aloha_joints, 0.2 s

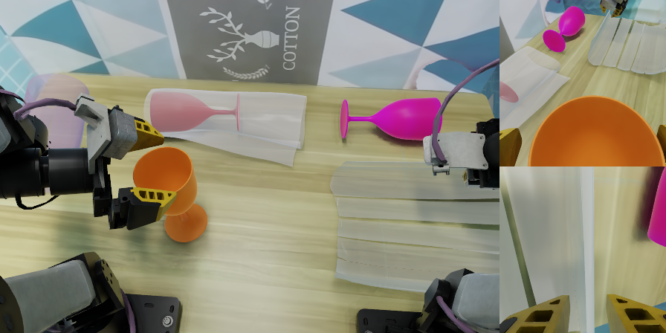R joints -25 78 42 -34 -9 -115, 263 -325 67, 36 1 -93, 93 2 36, 25. L joints 29 65 37 -79 67 109, 171 151 172, 34 -86 -38, -93 -37 0, 94. Camera -84 -5 568, 55 7 -83, 7 -100 -4
[0.508, 1.141, 0.645, -1.381, 1.163, 1.899, 0.99, -0.440, 1.370, 0.736, -0.601, -0.158, -2.003, 0.27]

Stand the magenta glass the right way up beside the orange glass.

[0.559, 1.045, 0.670, -1.440, 1.159, 1.898, 1.00, -0.447, 1.235, 0.685, -0.599, -0.151, -1.987, 0.27]
